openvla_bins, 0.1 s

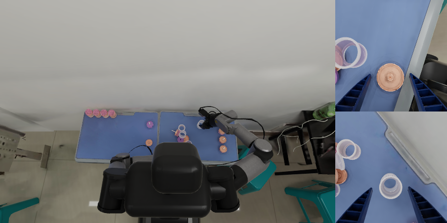R 261 78 1317, -29 10 95, 65 -71 27, 65. L 129 326 1316, 48 15 86, 32 89 -34, 71. Camera 1364, -1 -36 -93

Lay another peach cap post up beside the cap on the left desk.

128 128 128 128 128 128 164 129 128 128 128 128 127 77
